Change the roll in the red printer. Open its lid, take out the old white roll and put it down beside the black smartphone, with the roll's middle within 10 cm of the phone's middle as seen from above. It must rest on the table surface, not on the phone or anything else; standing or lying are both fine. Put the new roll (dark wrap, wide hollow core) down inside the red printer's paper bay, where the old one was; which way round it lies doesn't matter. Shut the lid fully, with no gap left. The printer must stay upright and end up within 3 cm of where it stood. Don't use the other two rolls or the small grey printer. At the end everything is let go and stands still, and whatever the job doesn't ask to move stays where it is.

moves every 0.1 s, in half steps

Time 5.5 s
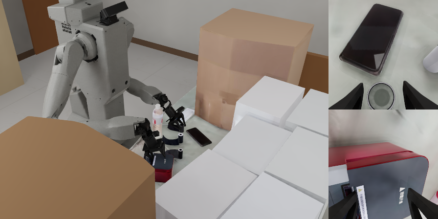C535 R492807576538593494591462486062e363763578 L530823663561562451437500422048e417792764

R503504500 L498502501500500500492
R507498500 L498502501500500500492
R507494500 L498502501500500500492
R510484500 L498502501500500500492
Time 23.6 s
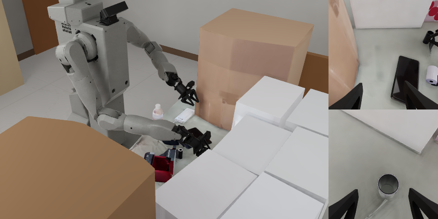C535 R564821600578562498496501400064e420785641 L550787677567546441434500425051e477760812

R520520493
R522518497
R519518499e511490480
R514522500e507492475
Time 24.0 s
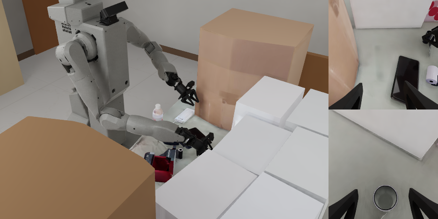C535 R569822600579561498496502400065e424783639 L550787677567546441434500425051e477760812

R505514497498500501495
R497506482498502501495
R496504488498502501492
R498504494498502501492
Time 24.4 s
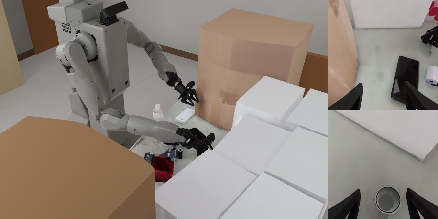C535 R569823599579561498496501400056e424782637 L550787677567546441434500425051e477760812

R498506497500500500492
R498506497500500500492
R496506498498502501492
R498506497498502501492
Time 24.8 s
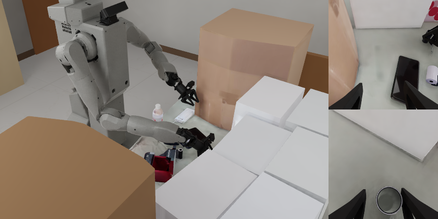C535 R569823598579561497496501400045e424782637 L550787677567546441434500425051e477760812

R499504498500500500492e496500491
R498502501500500500492
R498504497500500500492
R498502497500500500492
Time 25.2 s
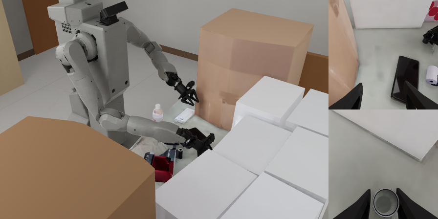C535 R569823598580561497496501400031e424782636 L550787677567546441434500425051e477760812

R498502501500500500492
R498502501500500500492
R498502501500500500492
R500502500500500500495
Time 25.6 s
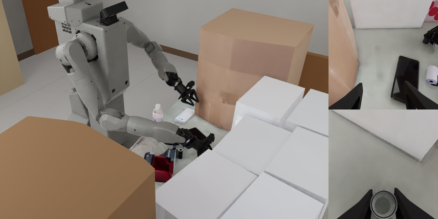C535 R569823598580560497496501400028e424782635 L550787677567546441434500425051e477760812

R500500500500500500495
R500500500500500500506
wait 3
R496486501
R493472500
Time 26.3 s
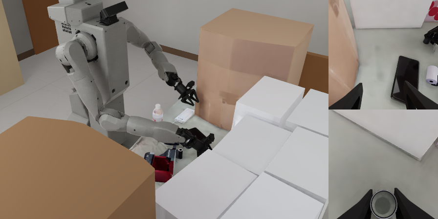C535 R569823598579561497496501400028e423783635 L550787677567546441434500425051e477760812

R484442502
R483410504499496496500
R474392508495492493500e459512470
R461398510493490493500e450514464
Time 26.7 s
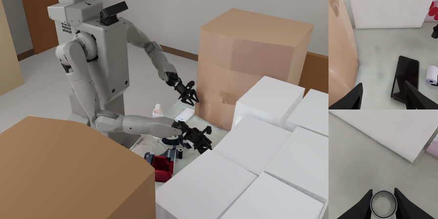C535 R564811598579561497497500400028e418785633 L550787677567546441434500425051e477760812

R424418510481484494500
R392440513471478494500
R358466521461466500500
R337472519455460505500e328498391
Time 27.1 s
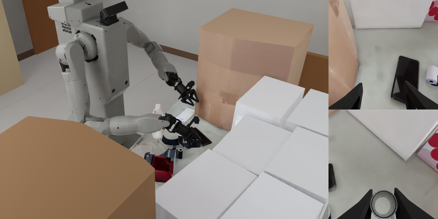C535 R546799601581559499511483402028e398788622 L550787677567546441434500425051e477760812

R319470507448452517500e325464349
R297466501442442529500e320428314
R282474489436432545500e330388280
R259486481432424560500e337348258
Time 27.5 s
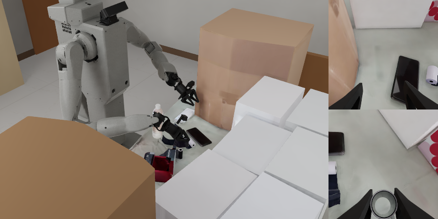C535 R530797601576564502529468410028e383785607 L550787677567546441434500425051e477760812

R257490453426414569500e354314244
R253490427419406576500e367286241
R268492389415398577500e387274252
R283492355412390577500e404268269
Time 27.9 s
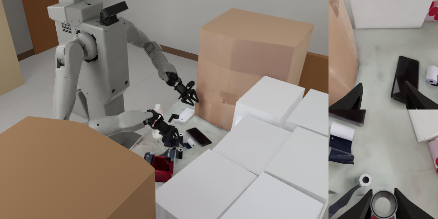C535 R518796601568574506550460424028e375776591 L550787677567546441434500425051e477760812

R303494335415394574500e418280296
R322492317417398570500e433296325
R347490324428414561500e444324358
R373486337438432551500e456356392
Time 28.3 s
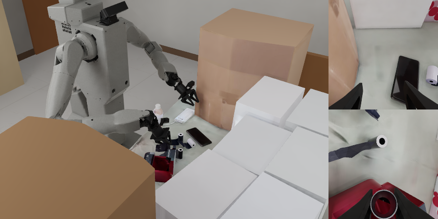C535 R502797589548587506583457463028e369757572 L550787677567546441434500425051e477760812

R403484370455452537500e467394425
R441482409472474522500e479434456
R483480458490494507500
R511488505
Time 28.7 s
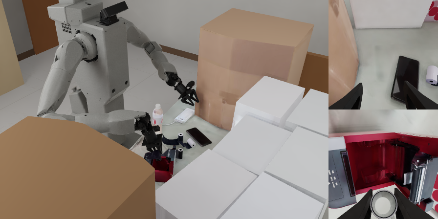C535 R491795571535594496592465482028e364745563 L550787677567546441434500425051e477760812

R508500526
R506498515
R504494509
R503496508
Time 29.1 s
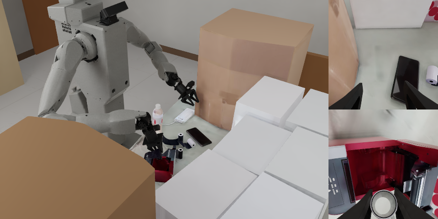C535 R492795574535594497592465483028e365745564 L550787677567546441434500425051e477760812

R502498506
hold
hold
hold
R504510502497500502500
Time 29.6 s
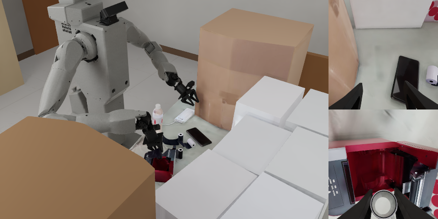C535 R492795574535593498592465483028e365745564 L550787677567546441434500425051e477760812

R507522503495500503500
R513546505490500510500
R519566506488502514500
R523568506488502514500
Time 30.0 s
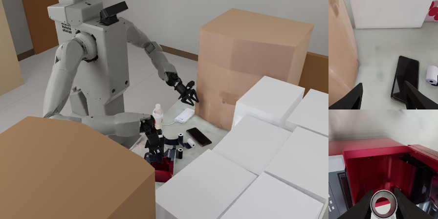C535 R494805575528596491595471486028e371749566 L550787677567546441434500425051e477760812

R523562508488500511500
R519554499490500510500
R515550494491502509500
R513544491495502506500
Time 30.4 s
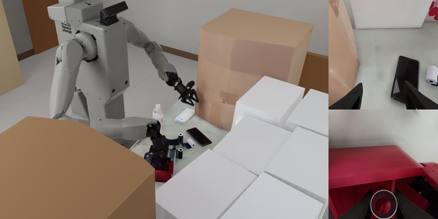C535 R497815576522596486596476487028e378753569 L550787677567546441434500425051e477760812

R510538493496502505500
R507530495
R505524497
R503520498
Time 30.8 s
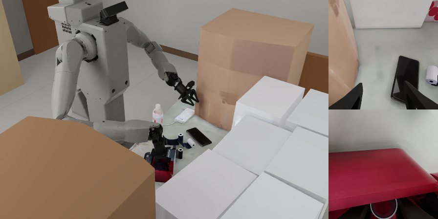C535 R498822575519597484597478486028e381755570 L550787677567546441434500425051e477760812

R502520496
R502512499498500501514
R500506500498500501510
R499502498500500500506
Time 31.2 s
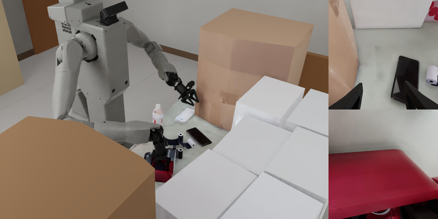C535 R499823575520597483597478487038e381756571 L550787677567546441434500425051e477760812

hold
hold
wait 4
R497490502
R495480503
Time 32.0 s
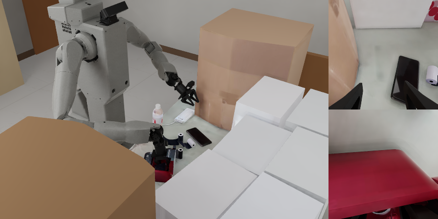C535 R499823575520597484597478487038e381756571 L550787677567546441434500425051e477760812

R493456507
R491440509
R490430502499500496500
R493426493500500490500
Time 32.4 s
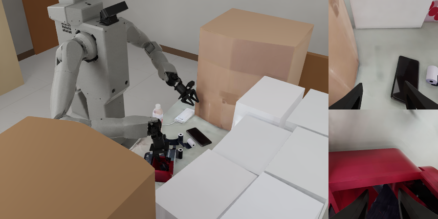C535 R497813578521597485597477488038e378752568 L550787677567546441434500425051e477760812

R485418479506500481500
R475412468512500475500
R482410447509500471500
R483422438507500475500
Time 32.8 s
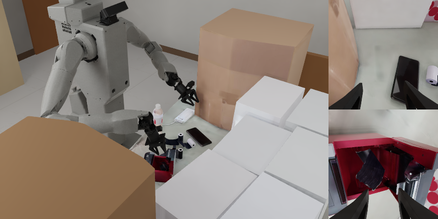C535 R495796573536593492592463486038e368746564 L550787677567546441434500425051e477760812

R516438432503500480509
R544448430500500486509
R560472446499500491506e547512504
R565480457e556518507
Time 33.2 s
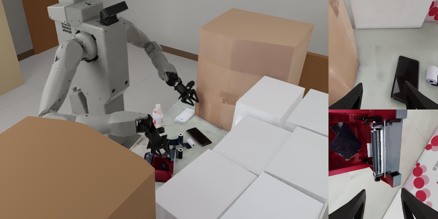C535 R502787558546589493587454485045e368744563 L550787677567546441434500425051e477760812

R547492477
R532500490
R517498496
R507498495
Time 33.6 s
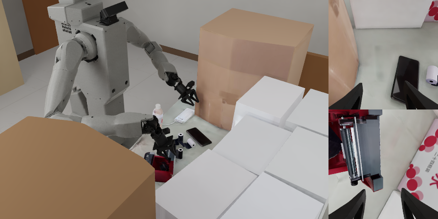C535 R508787557546588494587453485045e374746564 L550787677567546441434500425051e477760812

R502496496
R500496497
R500496497
hold
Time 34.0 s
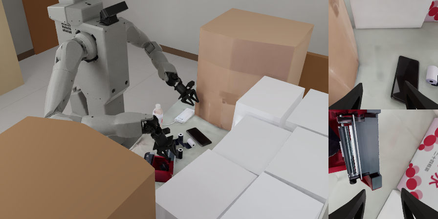C535 R508787556546588493587453485045e374746564 L550787677567546441434500425051e477760812

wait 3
R500514500
R500528500
R498548501
R497562502
R477556509
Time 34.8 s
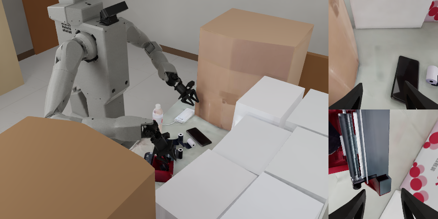C535 R507794554546588492587453485045e372747564 L550787677567546441434500425051e477760812

R462540515
R447514515
R435504504
R431510502
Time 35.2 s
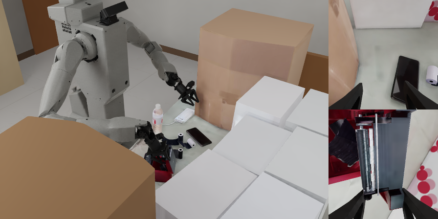C535 R498796558547588493587453486045e364746565 L550787677567546441434500425051e477760812

R436518506
R450526508
R460532509
R469526505
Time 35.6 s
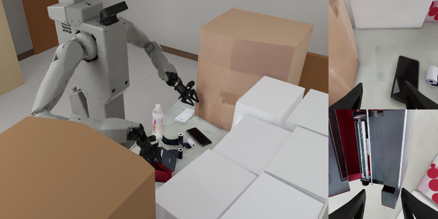C535 R489801558546588493587453486045e355744564 L550787677567546441434500425051e477760812

R469518505
R474506508
R473502504
R493496500
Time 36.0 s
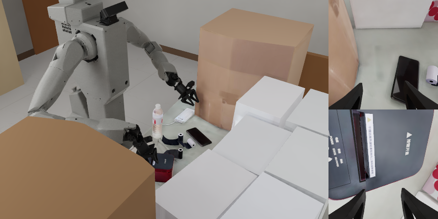C535 R484802560546589493587454486045e352743565 L550787677567546441434500425051e477760812

R510492498
R520498498
R526506499
R522512499
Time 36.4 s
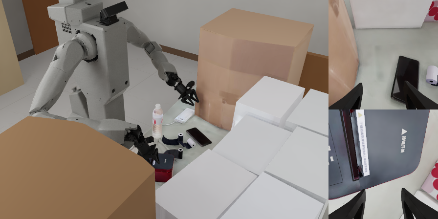C535 R487802558546588492587453485045e353744565 L550787677567546441434500425051e477760812

R514516502
R507514503
R504512502
R503508500
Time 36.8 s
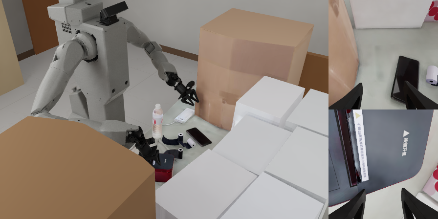C535 R488804558546589493587454485045e355745565 L550787677567546441434500425051e477760812

R503506500
R503504500
R502504503
R502504503
R501504502
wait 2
R498490501
R498478501
R492446503499498496500
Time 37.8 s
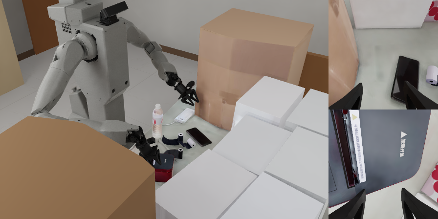C535 R488803560547588494587453486045e354744565 L550787677567546441434500425051e477760812

R489418505498500490500
R483412500495500482512
R479426498494502477512
R476460504497500485511
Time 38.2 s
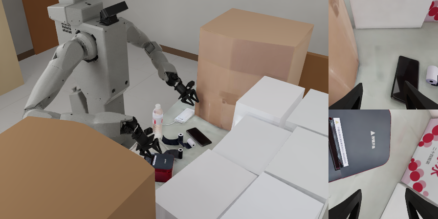C535 R488787560559580491579441487057e348738563 L550787677567546441434500425051e477760812

R477484509499500491505
R488490501
R496492501
R497496500
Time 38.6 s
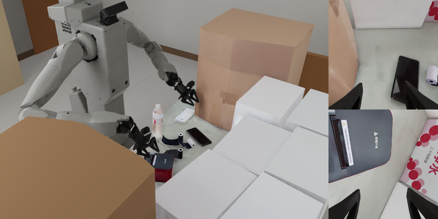C535 R485786561561579490578438487059e344736563 L550787677567546441434500425051e477760812

R499494498
R497496500
hold
hold
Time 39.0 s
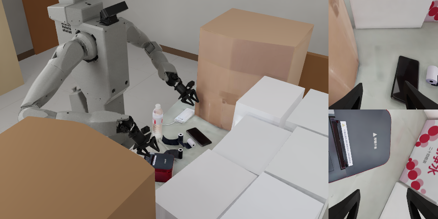C535 R486786561561578491577438487059e344736563 L550787677567546441434500425051e477760812

hold
hold
hold
hold
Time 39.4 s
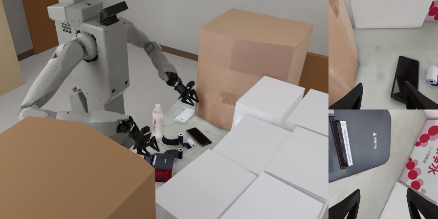C535 R486786561561578491577438487059e344736563 L550787677567546441434500425051e477760812

hold
hold
hold
hold
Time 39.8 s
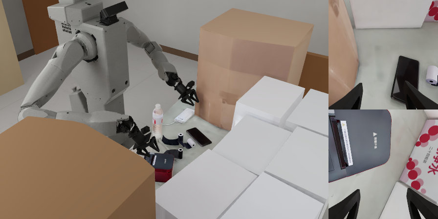C535 R485786561561579491577438487059e344736563 L550787677567546441434500425051e477760812

hold
hold
hold
hold
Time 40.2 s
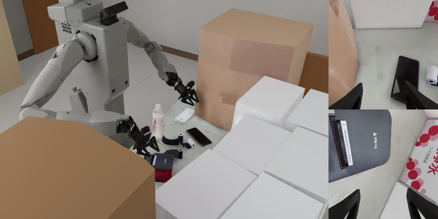C535 R485786561561579491577438487059e344736563 L550787677567546441434500425051e477760812

done
